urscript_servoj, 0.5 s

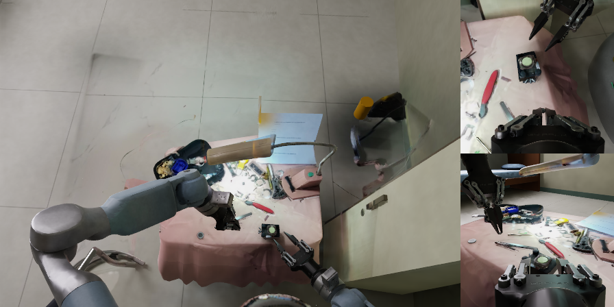R joints -74 41 -6 104 29 9 3, 394 -110 68, 74 57 -35, 61 -79 0, 42. L joints -16 -51 73 -89 -32 20 46, 419 29 75, -10 -46 -88, -98 21 0, 7. Camera 50 53 1289, 47 1 -88, 3 -100 1
servoj([-1.2907, 0.7151, -0.1027, 1.8161, 0.5056, 0.1545, 0.0447]) # right
rq_move(153) # right
servoj([-0.2760, -0.8891, 1.2804, -1.5475, -0.5562, 0.3557, 0.7966]) # left
rq_move(238) # left

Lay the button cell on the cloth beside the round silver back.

servoj([-1.2248, 0.7736, -0.1253, 1.7756, 0.4932, 0.1020, 0.0329]) # right
rq_move(155) # right
servoj([-0.2819, -0.7541, 1.3107, -1.5527, -0.5145, 0.2375, 0.8357]) # left
rq_move(251) # left
